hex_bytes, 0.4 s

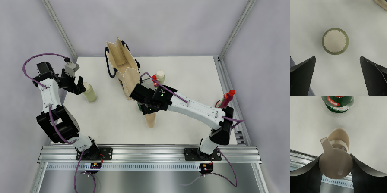R 14 718 362, -14 84 52, 95 -3 30, 47. L -394 750 523, 39 69 61, 86 -4 -51, 85. Camera 938, -1 86 52, 100 1 0

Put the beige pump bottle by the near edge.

785A4B7BF706808923F67800800800800800800000
